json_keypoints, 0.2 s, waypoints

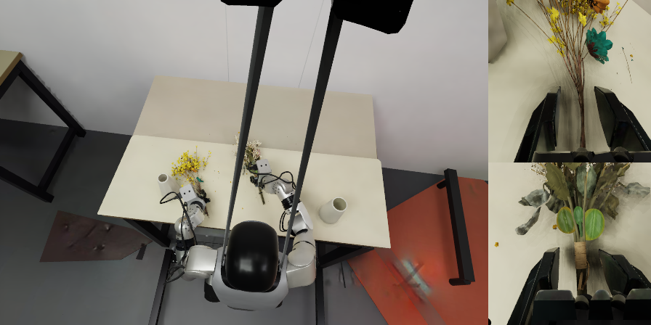R 377 -2 17, 50 37 -79, 38 -91 -18, 38. L 284 224 24, 77 13 -62, 41 -85 34, 31. Camera -87 26 1029, 46 3 -89, 9 -100 2
{"right": {"points": [317.6, -46.0, 110.8, 366.5, 24.1, 21.8, 388.5, -28.0, 11.4]}, "left": {"points": [191.4, 208.4, 98.9, 294.3, 202.4, 32.4, 273.4, 245.3, 15.5]}}

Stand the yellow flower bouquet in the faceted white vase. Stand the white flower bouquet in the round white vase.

{"right": {"points": [317.9, -45.7, 111.5, 374.1, 7.4, 19.2, 381.8, -10.8, 15.6]}, "left": {"points": [191.6, 209.7, 99.6, 289.8, 212.9, 29.3, 278.9, 235.4, 20.2]}}
